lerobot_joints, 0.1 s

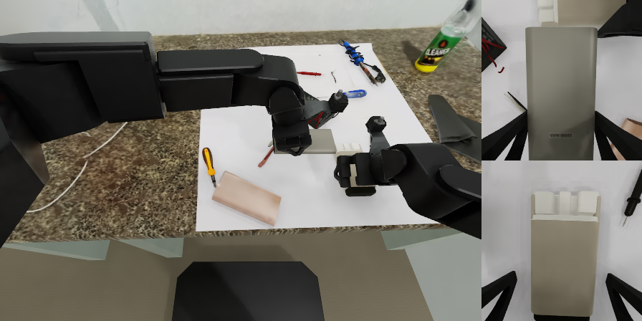R joints -26 52 62 -122 -52 -59 63, 446 -253 28, 34 2 -94, 4 -100 0, 99. L joints 69 -11 -92 86 68 -13 -62, 504 -97 85, 0 -34 -94, -100 0 0, 67. Torso joints 60. Base. Camera 219 26 486, 50 0 -87, 0 -100 0
{"right_j1.pos": -25.8, "right_j2.pos": 52.3, "right_j3.pos": 62.0, "right_j4.pos": -122.3, "right_j5.pos": -52.5, "right_j6.pos": -59.1, "right_j7.pos": 62.8, "right_grip.pos": 99, "left_j1.pos": 69.1, "left_j2.pos": -11.1, "left_j3.pos": -92.1, "left_j4.pos": 86.2, "left_j5.pos": 68.4, "left_j6.pos": -13.0, "left_j7.pos": -62.5, "left_grip.pos": 67, "t1.pos": 60.0, "forward.pos": 0.0, "left.pos": 0.0, "turn_left.pos": 0.0}

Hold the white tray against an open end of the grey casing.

{"right_j1.pos": -25.1, "right_j2.pos": 51.7, "right_j3.pos": 61.7, "right_j4.pos": -120.1, "right_j5.pos": -52.9, "right_j6.pos": -58.1, "right_j7.pos": 61.6, "right_grip.pos": 99, "left_j1.pos": 69.1, "left_j2.pos": -11.1, "left_j3.pos": -92.1, "left_j4.pos": 86.2, "left_j5.pos": 68.4, "left_j6.pos": -13.0, "left_j7.pos": -62.5, "left_grip.pos": 51, "t1.pos": 60.0, "forward.pos": 0.0, "left.pos": 0.0, "turn_left.pos": 0.0}
